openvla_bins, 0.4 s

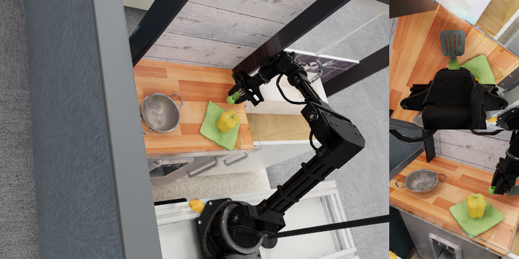R 109 -88 923, -62 45 65, 60 80 2, 20. Camera 700, 51 -34 -79

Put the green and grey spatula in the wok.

97 136 99 154 133 112 46
